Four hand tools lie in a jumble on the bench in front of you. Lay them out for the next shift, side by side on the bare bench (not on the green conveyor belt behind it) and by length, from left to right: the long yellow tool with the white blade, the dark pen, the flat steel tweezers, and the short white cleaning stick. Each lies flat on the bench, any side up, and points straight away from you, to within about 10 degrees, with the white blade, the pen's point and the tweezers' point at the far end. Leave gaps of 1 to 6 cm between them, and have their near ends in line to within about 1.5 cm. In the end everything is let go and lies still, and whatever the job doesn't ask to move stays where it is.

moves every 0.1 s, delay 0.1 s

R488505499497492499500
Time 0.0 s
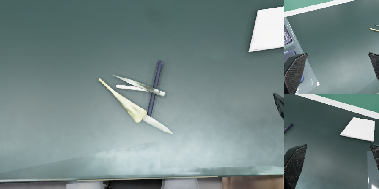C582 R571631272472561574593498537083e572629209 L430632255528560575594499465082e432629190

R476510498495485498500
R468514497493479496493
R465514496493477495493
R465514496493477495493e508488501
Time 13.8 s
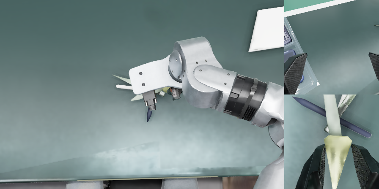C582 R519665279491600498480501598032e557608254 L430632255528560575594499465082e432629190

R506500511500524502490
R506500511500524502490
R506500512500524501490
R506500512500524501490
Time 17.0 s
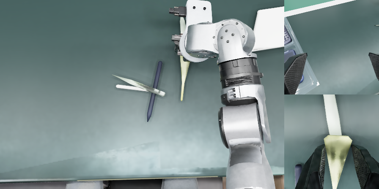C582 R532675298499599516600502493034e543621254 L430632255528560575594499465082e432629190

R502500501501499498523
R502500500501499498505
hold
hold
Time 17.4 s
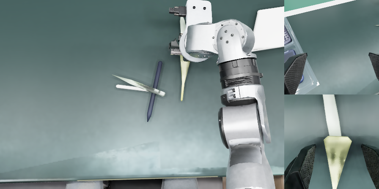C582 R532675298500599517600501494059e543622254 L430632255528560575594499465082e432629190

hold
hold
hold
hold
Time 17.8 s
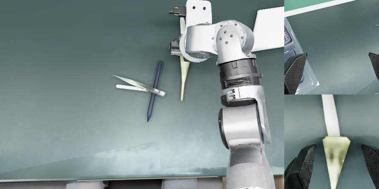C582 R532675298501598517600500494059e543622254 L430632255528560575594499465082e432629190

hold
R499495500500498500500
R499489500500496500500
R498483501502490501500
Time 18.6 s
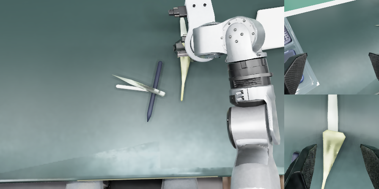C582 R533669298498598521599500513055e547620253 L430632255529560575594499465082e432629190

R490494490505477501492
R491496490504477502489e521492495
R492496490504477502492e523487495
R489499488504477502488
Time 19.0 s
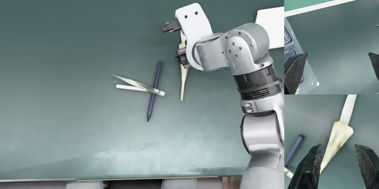C582 R532667295491597524592499539041e553620251 L430632255529560575594499465082e432629190

R483499488504476504491
R488498490504478503488
R491499491504478503492
R490498492504478504493
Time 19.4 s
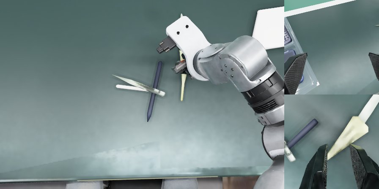C582 R528668290481595523578501563025e560617249 L430632255529560575594499465082e432629190

R491497493505478504500
R490497493505478504500
R491497493505478504500
R491496494505478505500
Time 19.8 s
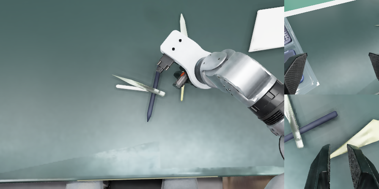C582 R525668285471594519558502581020e564613247 L430632255529560575594499465082e432629190

R491496495504478505500
R489496491504485504500
R489496490503492502500
R490496489503497501500
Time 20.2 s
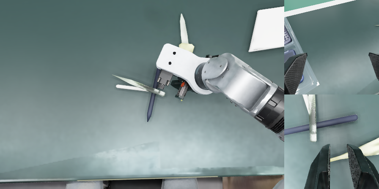C582 R522668281463592513538502592020e566611245 L430632255529560575594499465082e432629190

R492495492
R493495494
R495495497502500502500
R496496499
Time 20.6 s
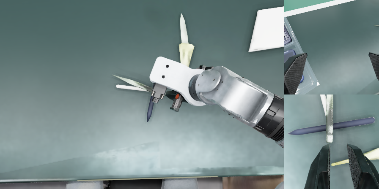C582 R520668276463592513536501593020e567612244 L430632255529560575594499465082e432629190

R496496500
R495496500
R496496500
R496496500
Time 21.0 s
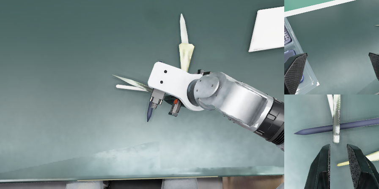C582 R519668274462592513535501594020e568613243 L430632255529560575594499465082e432629190

R496496502
R497496504
R498496505
R499496505
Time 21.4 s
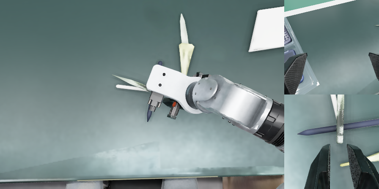C582 R518668273462592513535501594020e568613243 L430632255529560575594499465082e432629190

R499496505
R499496505
R499497504
R500499503
hold
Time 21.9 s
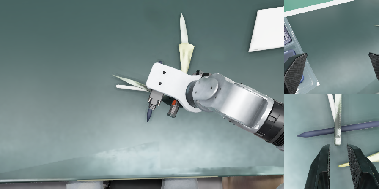C582 R518667274461591515536500593020e568613243 L430632255529560575594499465082e432629190

hold
hold
hold
R497503501
R494506503500500499500
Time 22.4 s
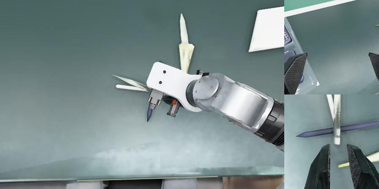C582 R518668274461591514536501593020e567613243 L430632255529560575594499465082e432629190

R494514504
R498519503500501497500
R500516503
R501509502
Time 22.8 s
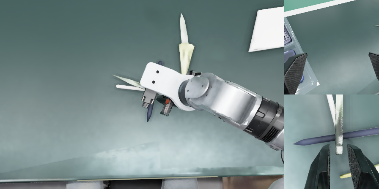C582 R515672275462591514536501593020e565616244 L430632255529560575594499465082e432629190

R502505502
R502503501500500499480
R501502500500500499480
R501502499500500499491
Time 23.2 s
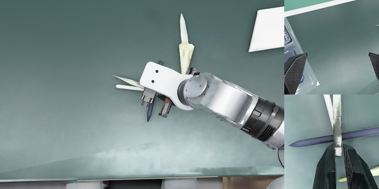C582 R515673276463592514537501593010e564617245 L430632255529560575594499465082e432629190

R501501499500500499491
R501501499500500500491
R501496499
R501490499
R500484499502500504491
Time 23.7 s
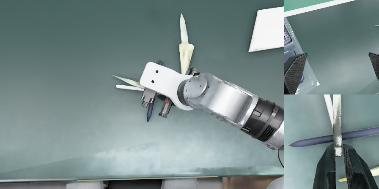C582 R516673275463592514537500593010e565617244 L430632255529560575594499465082e432629190

R498478501504500510491
R496483502504499510491
R495490501502499506491
R495495501501499503491
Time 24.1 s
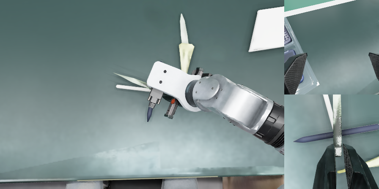C582 R516668275457589517537500593010e568615242 L430632255529560575594499465082e432629190

R498497501
R499498501
R499498501
R499498501
hold
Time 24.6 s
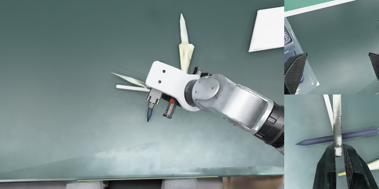C582 R516668275455588517537500593010e568614241 L430632255529560575594499465082e432629190

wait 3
R513500500500508500491
R527500500500515500491
R534499501501520500491
R531497502501520501491
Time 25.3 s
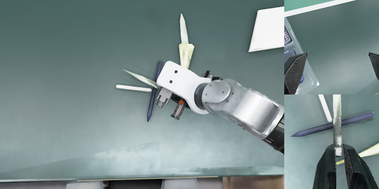C582 R522668275459588522548501588010e571614238 L430632255529560575594499465082e432629190

R528497502501521501491
R528497503501521501491
R526497502501521501491
R526497503502521501491
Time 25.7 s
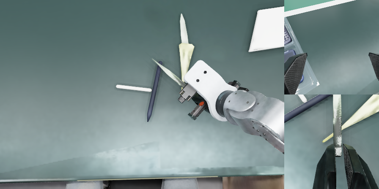C582 R534668274466588532569501573010e576612230 L430632255529560575594499465082e432629190

R525497502501521501491
R525498503501522500491e504500484
R523498502501522500491e503502486
R523498503501522500491
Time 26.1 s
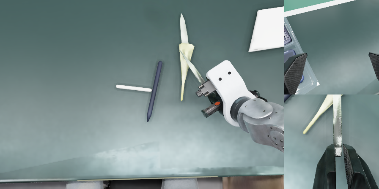C582 R543668274475588540585500552010e578610224 L430632255529560575594499465082e432629190

R522498503501522500491
R521500503501522500491
R519504501500522500491
R518505501500522500491
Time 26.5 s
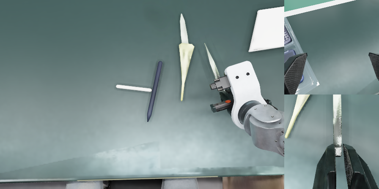C582 R550668274486588546596500528010e579611220 L430632255529560575594499465082e432629190

R511504501500515500491
R509506500500515500491
R508508499499516499491
R507508498499514500491e495518494
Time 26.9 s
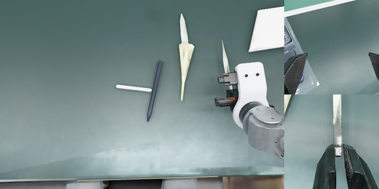C582 R554670274496587548600500508010e579613218 L430632255529560575594499465082e432629190

R506507498499507499492e496515495
R506507499499503499491
R507507500
R504509498
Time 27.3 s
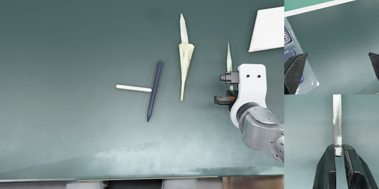C582 R555672274499588548600501499010e577617217 L430632255529560575594499465082e432629190

R503509498
R502509497
R502507497499500498524
R502505497499500499524
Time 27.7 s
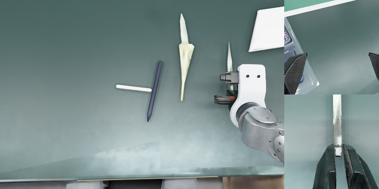C582 R555673274500588548600501499013e577619217 L430632255529560575594499465082e432629190

R502504497499500499517
R502503497
R502503497
R502503497
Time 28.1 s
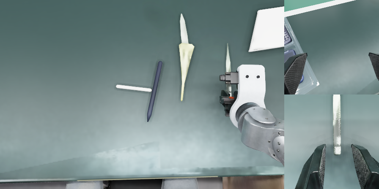C582 R555674274500588548600501499032e577619217 L430632255529560575594499465082e432629190

R501502498
hold
hold
hold
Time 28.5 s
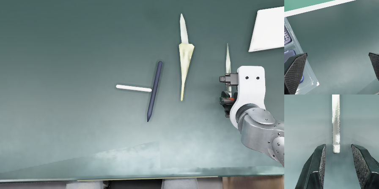C582 R555674274500588547600500499032e577619217 L430632255529560575594499465082e432629190

hold
R500495500500498500500
R500489500500496500500
R498483500502489500500
R496480501504484502500
R483482502504481501500
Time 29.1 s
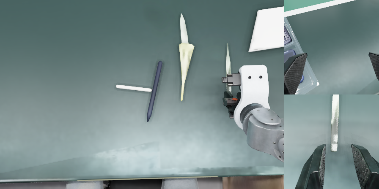C582 R556671273497588548600500506032e578616217 L430632255529560575594499465082e432629190

R470485505503481501500
R460492504501481501500
R461499499499481500500e492516517
R464503497498481499500e490517517
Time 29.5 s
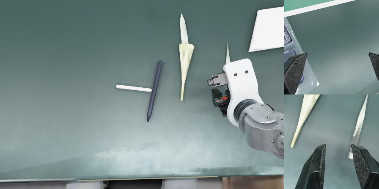C582 R546666276484585550596501529032e578614220 L430632255529560575594499465082e432629190

R467503498499481498500
R469503499499481498495
R469503499499481499495
R471504498497482498495
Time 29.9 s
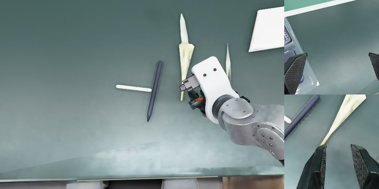C582 R533666277474585545586500550030e574619227 L430632255529560575594499465082e432629190

R473504499496482497500
R475504498494483495500
R477504498492484493500
R479505497491485492500
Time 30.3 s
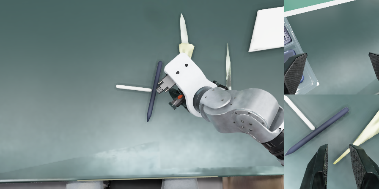C582 R522666278468588536573499568026e569620237 L430632255529560575594499465082e432629190

R481505496490485491500
R483505495490485491500
R485504496492485490500
R487504498493486489495
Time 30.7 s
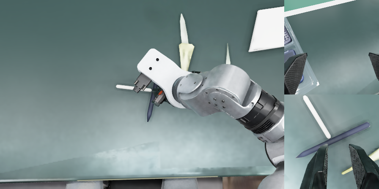C582 R514667278471593521559500581026e560618247 L430632255529560575594499465082e432629190

R488503499494486490495e477478524
R490503499494486489500e477475521
R492504499494487490500
R494504497495491493500
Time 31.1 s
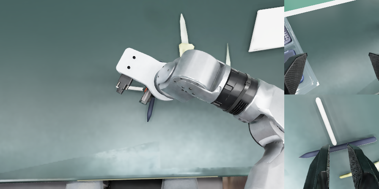C582 R509667278480597510543500590022e552612255 L430632255529560575594499465082e432629190

R497502501498491494500
R495499501498490494500
R495498503499490493500
R496499503499489492500
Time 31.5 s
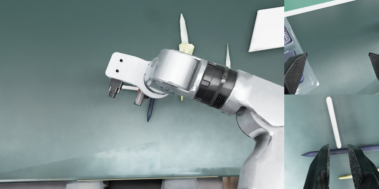C582 R507668277487599503532501595022e545608258 L430632255529560575594499465082e432629190

R496500503498488491500e476481507
R497499504499486489500e474480506
R499500503499486489500
R502501503500491492500
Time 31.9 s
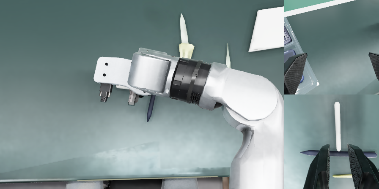C582 R504668277497600499516501599022e538603260 L430632255529560575594499465082e432629190

R502499504501496496500
R501498504
R499497504
R499496504
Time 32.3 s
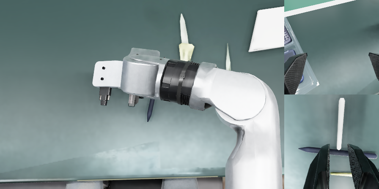C582 R505669277502600498510502599022e535602261 L430632255529560575594499465082e432629190

R499496504
R499497503
R500499502
hold
